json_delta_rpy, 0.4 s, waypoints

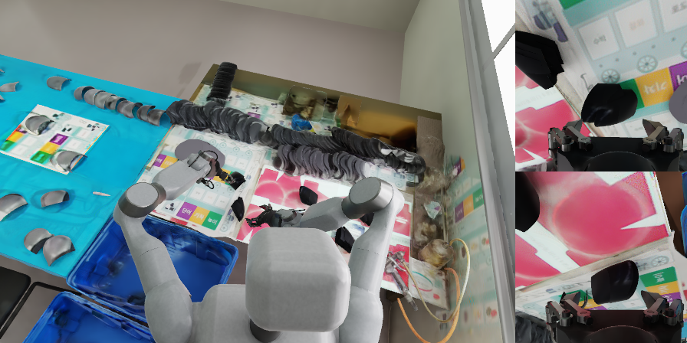R 509 45 113, 51 51 -69, -71 70 0, 89. L 696 172 129, 35 -34 -87, 66 75 -2, 89. Camera -88 24 1332, 56 0 -83, 2 -100 1

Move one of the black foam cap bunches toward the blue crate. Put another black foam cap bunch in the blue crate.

{"right": {"position": {"x": 10.6, "y": 12.5, "z": -5.8}, "rotation": {"roll": 3.0, "pitch": -3.0, "yaw": 7.5}}, "left": {"position": {"x": 15.1, "y": 1.8, "z": -2.6}, "rotation": {"roll": 0.1, "pitch": -1.5, "yaw": -8.8}}}
